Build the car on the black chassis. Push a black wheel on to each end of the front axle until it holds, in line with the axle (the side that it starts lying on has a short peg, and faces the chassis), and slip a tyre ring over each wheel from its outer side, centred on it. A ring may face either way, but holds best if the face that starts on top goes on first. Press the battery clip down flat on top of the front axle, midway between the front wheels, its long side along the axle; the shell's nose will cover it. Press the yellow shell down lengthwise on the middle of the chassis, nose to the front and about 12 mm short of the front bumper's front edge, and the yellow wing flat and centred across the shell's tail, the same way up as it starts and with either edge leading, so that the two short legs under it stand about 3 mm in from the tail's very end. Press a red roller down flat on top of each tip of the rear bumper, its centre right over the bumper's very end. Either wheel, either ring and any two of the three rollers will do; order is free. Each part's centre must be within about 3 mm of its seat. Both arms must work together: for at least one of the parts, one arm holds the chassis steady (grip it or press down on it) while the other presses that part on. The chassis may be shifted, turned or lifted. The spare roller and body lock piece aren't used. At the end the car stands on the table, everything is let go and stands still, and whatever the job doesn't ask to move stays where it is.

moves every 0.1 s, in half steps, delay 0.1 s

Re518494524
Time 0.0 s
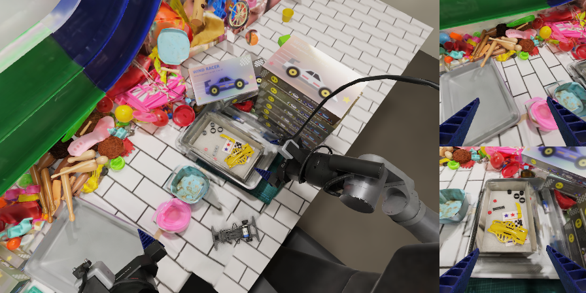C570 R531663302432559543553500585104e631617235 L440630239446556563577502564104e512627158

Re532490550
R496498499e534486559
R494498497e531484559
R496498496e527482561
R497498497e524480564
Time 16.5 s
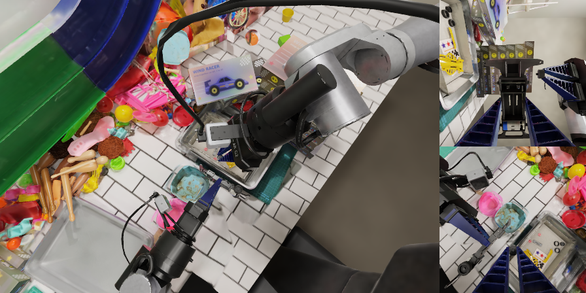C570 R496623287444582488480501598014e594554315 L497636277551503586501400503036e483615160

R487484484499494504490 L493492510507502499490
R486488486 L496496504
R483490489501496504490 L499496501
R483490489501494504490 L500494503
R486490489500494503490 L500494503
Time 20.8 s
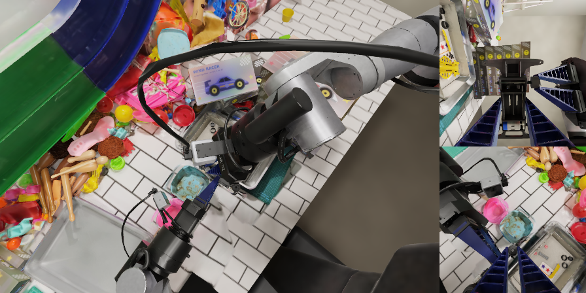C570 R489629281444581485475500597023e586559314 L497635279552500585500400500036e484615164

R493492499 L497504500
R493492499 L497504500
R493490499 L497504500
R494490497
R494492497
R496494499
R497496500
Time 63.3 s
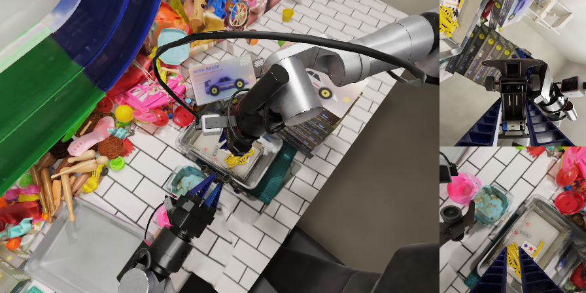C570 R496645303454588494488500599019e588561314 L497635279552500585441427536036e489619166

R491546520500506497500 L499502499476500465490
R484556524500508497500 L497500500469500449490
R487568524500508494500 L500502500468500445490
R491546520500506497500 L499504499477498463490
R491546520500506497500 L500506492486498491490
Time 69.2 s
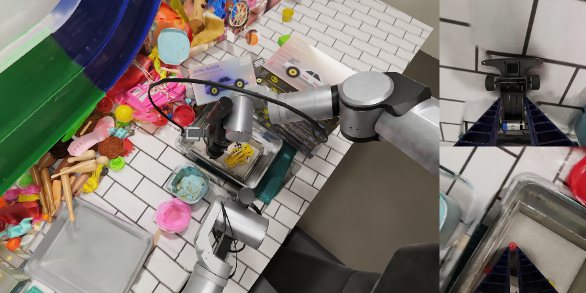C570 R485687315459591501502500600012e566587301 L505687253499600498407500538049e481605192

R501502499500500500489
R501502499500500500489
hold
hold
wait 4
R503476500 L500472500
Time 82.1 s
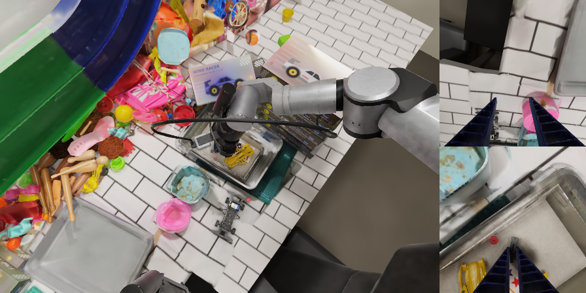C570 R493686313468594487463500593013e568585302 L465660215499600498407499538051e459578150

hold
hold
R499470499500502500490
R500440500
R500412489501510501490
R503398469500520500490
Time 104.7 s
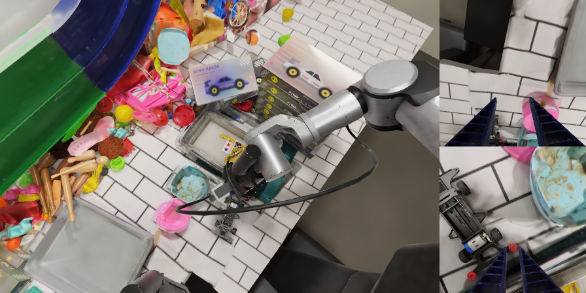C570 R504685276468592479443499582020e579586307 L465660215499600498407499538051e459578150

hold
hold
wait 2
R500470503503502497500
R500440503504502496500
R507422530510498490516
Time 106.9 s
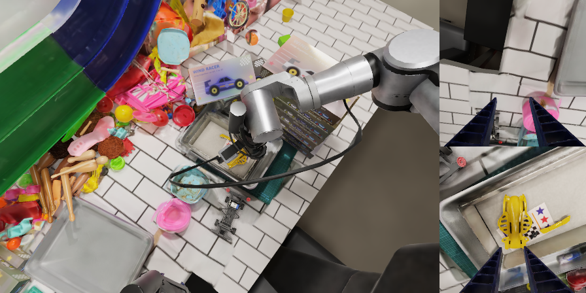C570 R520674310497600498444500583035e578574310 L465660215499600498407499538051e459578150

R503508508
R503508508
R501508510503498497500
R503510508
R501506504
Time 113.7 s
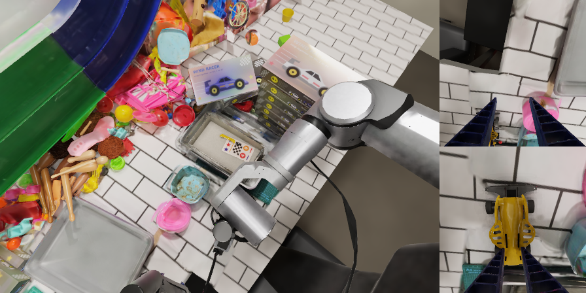C570 R507680260499600500409499542027e554584294 L465660215499600498407499538051e459578150

R500514500
R503512500
R501510499
R501510499
R503512500
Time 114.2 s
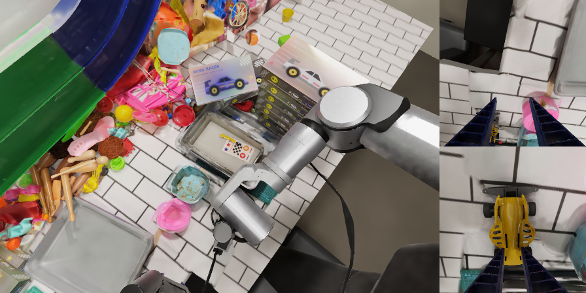C570 R507683260499600500409499542027e554586293 L465660215499600498407499538051e459578150

R503510500
R503506500
R503504500
R501502501
R500500500
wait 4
R500500500500500500540
R500500500500500500540
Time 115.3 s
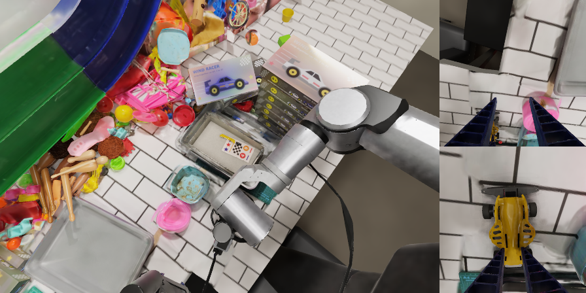C570 R507683260499600500409499542034e554586292 L465660215499600498407499538051e459578150

R500500500500500500540
R500500500500500500534
R500500500500500500520
R500500500500500500508
hold
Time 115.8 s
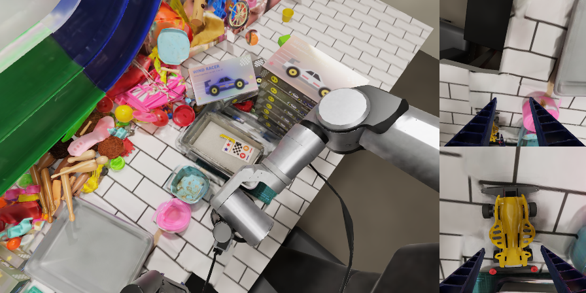C570 R507683260499600500409499542087e554587292 L465660215499600498407499538051e459578150

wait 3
R493500484494500503500
R485500467489500506500
R483502458486500506500
R483502460484500504500
R485502467487500504500
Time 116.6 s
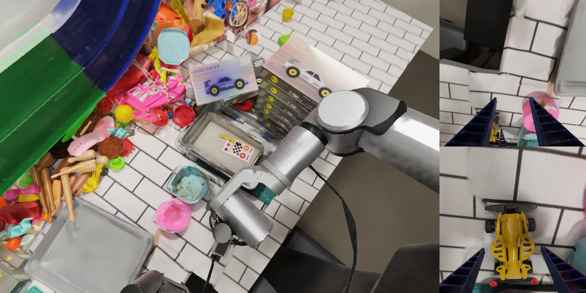C570 R504684252495599490409500541087e554588292 L465660215499600498407499538051e459578150

R487500476492500503500
R494500483
R496506490496502501500
R496510490494502503500
R496510493494500503500
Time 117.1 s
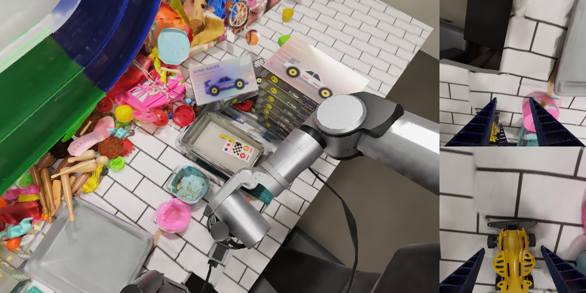C570 R502685248493599485409500542087e555590291 L465660215499600498407499538051e459578150

R494508494
R496508496496500501500
R497508492
R499510493496502501500
R497506494496502501472
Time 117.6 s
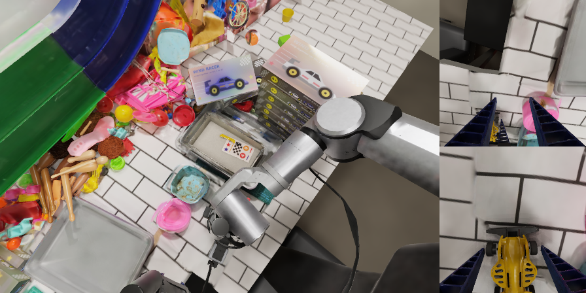C570 R501688247492598481409500541087e556591290 L465660215499600498407499538051e459578150

R499502499499500501472
R497498500500500500484
R499498501500500500494
R499498501500500500494
R500498500500500500494
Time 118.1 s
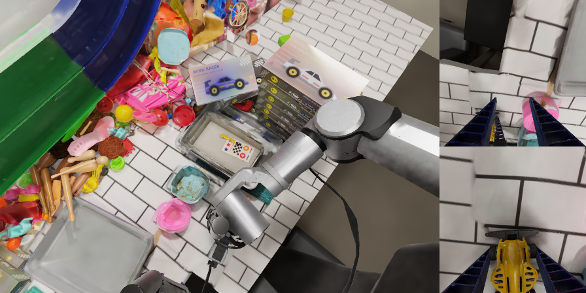C570 R501688246491598481409500541065e556592290 L465660215499600498407499538051e459578150

R500498500500500500504
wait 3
R500500500500500500515
R500500500500500500515
R500500500500500500510
hold
hold
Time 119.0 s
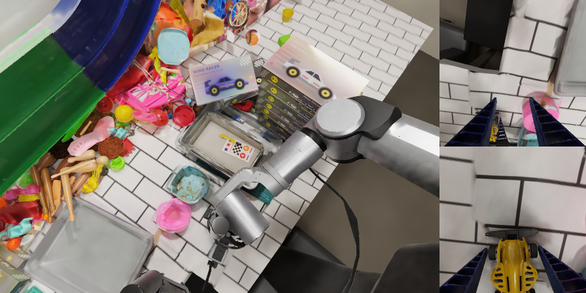C570 R501688246491598481409500541079e555591290 L465660215499600498407499538051e459578150

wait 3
Re484474504
Re469448506
R499500507e462440501
R500500506e469450497
R499500504
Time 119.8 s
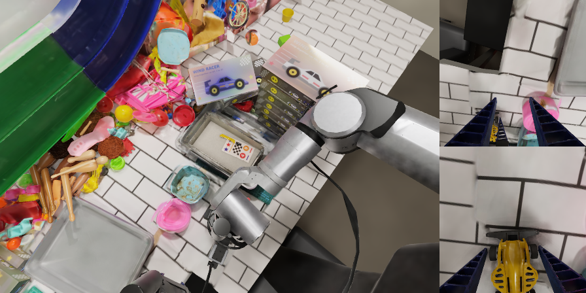C570 R501688246491598481409500540079e551584291 L465660215499600498407499538051e459578150

hold
hold
hold
hold
hold
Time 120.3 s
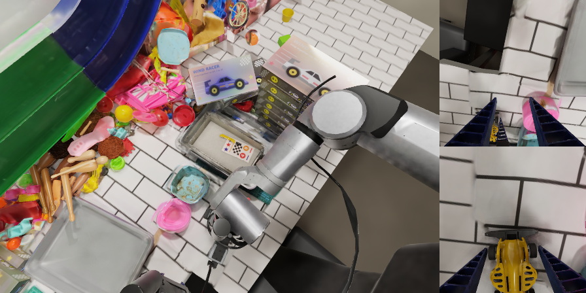C570 R501688246491598481409500541079e550581291 L465660215499600498407499538051e459578150

R500478500500508500500
R500458500499514501500
R499444504500522506460
R499440507500532508460
R500440514499534507460
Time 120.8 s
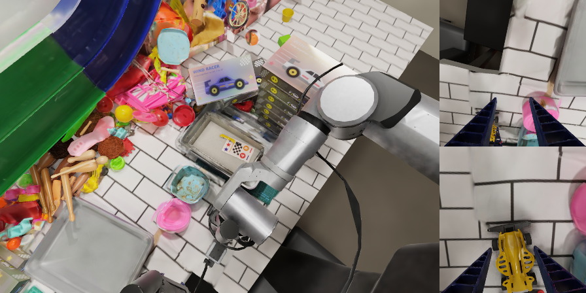C570 R501678247485597483418498558046e552575295 L465660215499600498407499538051e459578150

R501444524499536507479
R500456537500536508492
R503466545500536508500
R506480554499536507500
R507490555499536507500
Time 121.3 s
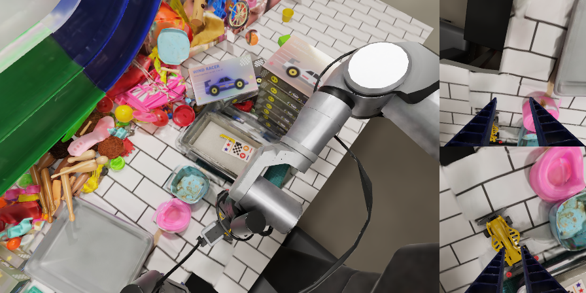C570 R501667258473596490444493582026e560570303 L465660215499600498407499538051e459578150

R507500558499538507500
R508506557500538506500
R508508557499538504500
R507506555497536506500
R506506559499538507500
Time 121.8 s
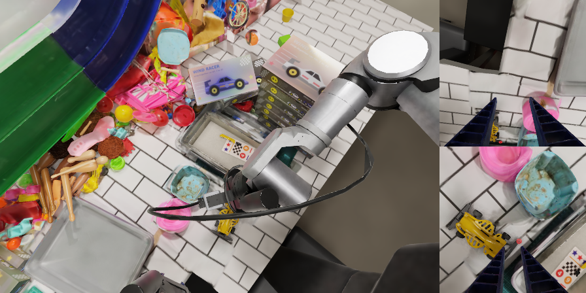C570 R502668274466594500477491597026e569571308 L465660215499600498407499538051e459578150

R507508558499538507500
R507508558499538507500
R507508561500538506500
R507508561500538506500
R507506561499538507500
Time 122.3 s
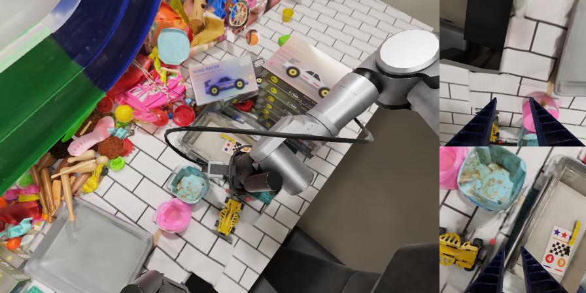C570 R504670289462592513514492599026e577573310 L465660215499600498407499538051e459578150

R508508562499538507500
R507508564500540506500
R507508561500540506500
R507506561500538508500
R508508562500538506500
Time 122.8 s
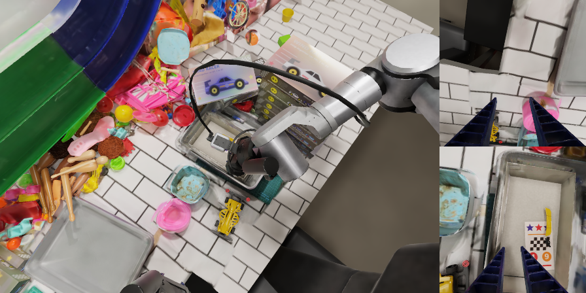C570 R505672305462589526549495587026e581576311 L465660215499600498407499538051e459578150

R507510561500538506500
R503506534499522504500
R506506528500518503500
R503506534499522504500
R503508534500522503500
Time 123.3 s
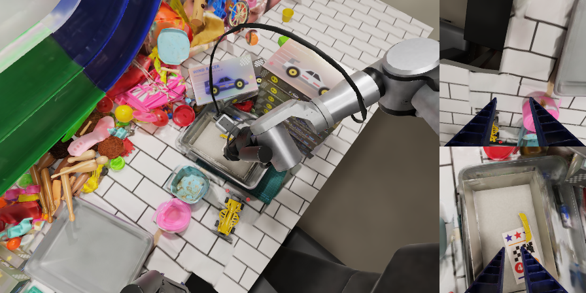C570 R506673317467588535569497572026e582578310 L465660215499600498407499538051e459578150

R501506518500514503500
R500508514500510503500
R501512516499512501500
R499510513499512501500
R499508510500510503500
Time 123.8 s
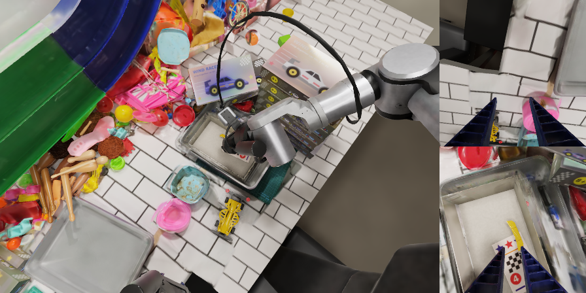C570 R506675322469587539577499563026e582580310 L465660215499600498407499538051e459578150

R500508508500508503500
R503508508499508501500
R500508508499508501500
R499508507499508501500
R499504501
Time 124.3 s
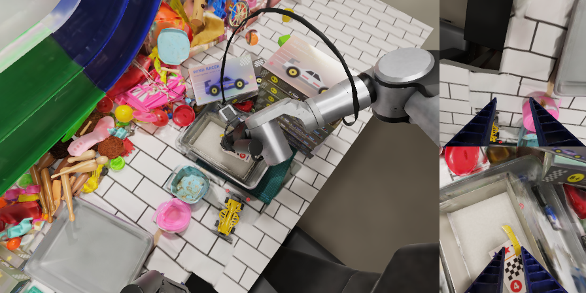C570 R507677324471587541582500557026e581582309 L465660215499600498407499538051e459578150

hold
hold
hold
R496514504
R493524510
R497518508
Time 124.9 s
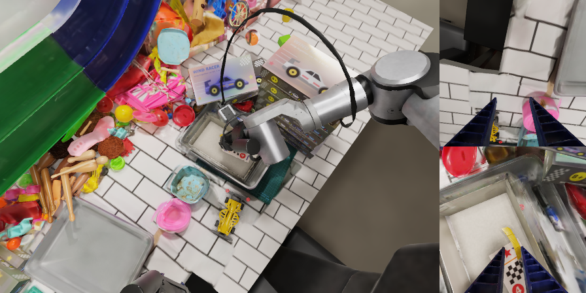C570 R505680325471587540582501557026e580583308 L465660215499600498407499538051e459578150

R500516506
R500520503
R501520501
R501516501
R501514501
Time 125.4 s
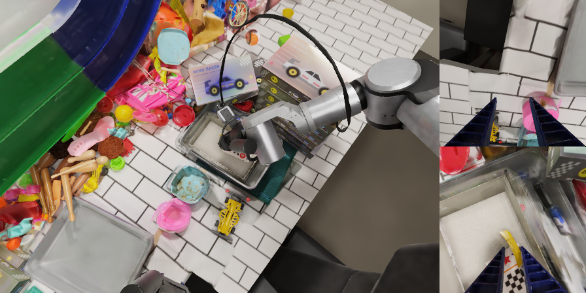C570 R505683326471587541582501557026e579586307 L465660215499600498407499538051e459578150

R501514501
R501514501
R501512501
R501508501501500499474
R500504500501500499474
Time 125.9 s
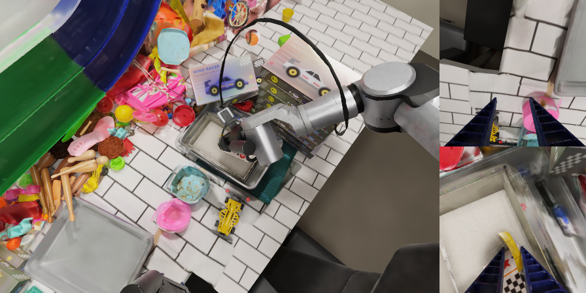C570 R505686326471587541583501556014e578587306 L465660215499600498407499538051e459578150

R501502499501500499487
R501500499500498500487
R503500500500498500487
hold
hold
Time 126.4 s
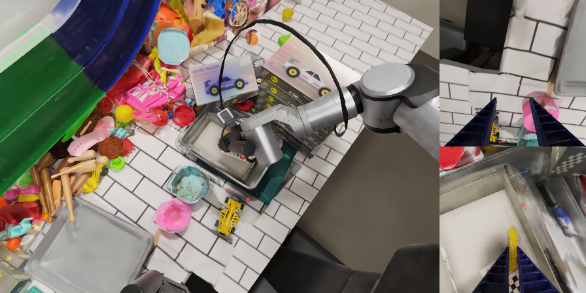C570 R505686326471587541582500557014e579586306 L465660215499600498407499538051e459578150

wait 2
R500472497500498500490
R500442494500494500490
R496424462501482501490
R500422426500472503490
R500452415499472501490
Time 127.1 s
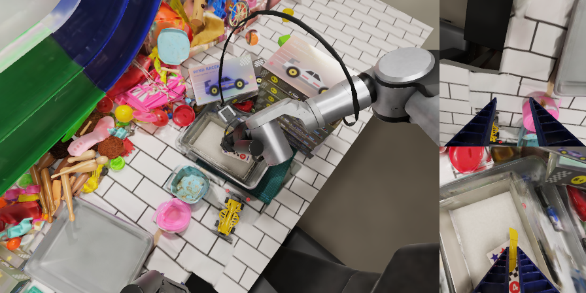C570 R507673318467587537575500566014e582581309 L465660215499600498407499538051e459578150

R503476426500478500490
R506488426500480500490
R503492452500486500490
R506496452500486500490
R506494438501484501490
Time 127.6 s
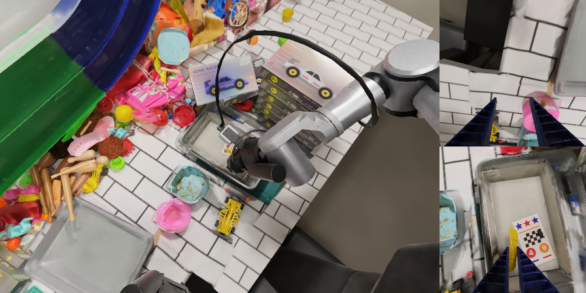C570 R507669303461586532563500578014e584579310 L465660215499600498407499538051e459578150

R509496424499482501490
R506498446499486499490
R506498449499486499490
R504494436500482500490
R506494426500480500490
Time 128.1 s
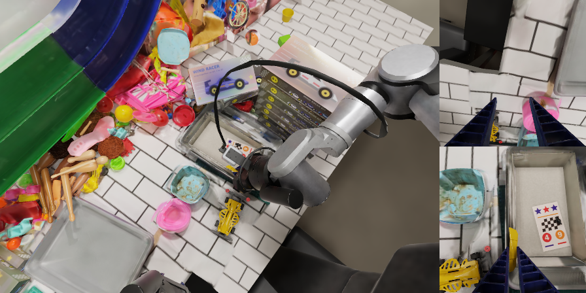C570 R509668286457587525551500586014e582581309 L465660215499600498407499538051e459578150

R506496449500486500490
R504502451500486500490
R504506445500484500490
R506508443499484501490
R506508458500488500490
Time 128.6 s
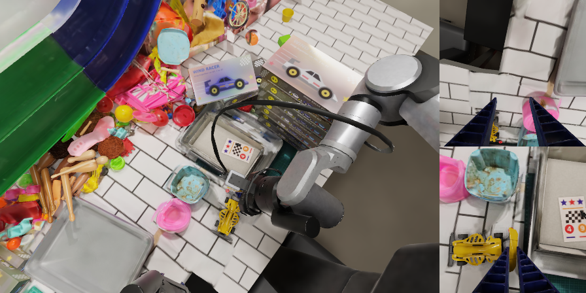C570 R510669272453586519538500592014e579584307 L465660215499600498407499538051e459578150

R506506466500492500490
R501502482
R501510490500496500490
R500516492500494500490
R501516493
